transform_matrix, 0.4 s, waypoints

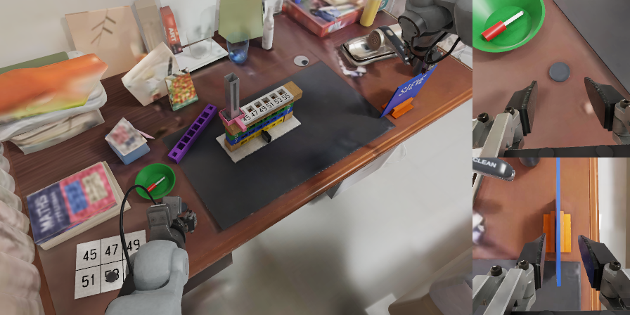R 602 -448 195, 6 -50 -87, -99 -12 0, 35. L 563 320 50, 58 -20 -79, -34 -94 -1, 46. Camera 231 308 814, 47 -22 -86, -44 -90 -1
right matrix: 0.106 -0.992 0.064 0.602 -0.859 -0.124 -0.498 -0.448 0.502 -0.002 -0.865 0.195; gripper: 0.035
left matrix: 0.739 -0.340 0.582 0.563 -0.273 -0.940 -0.203 0.320 0.616 -0.008 -0.788 0.050; gripper: 0.046

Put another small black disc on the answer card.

right matrix: 0.106 -0.992 0.063 0.602 -0.859 -0.123 -0.497 -0.448 0.501 -0.001 -0.865 0.195
left matrix: 0.738 -0.342 0.581 0.591 -0.273 -0.940 -0.206 0.309 0.617 -0.006 -0.787 0.008
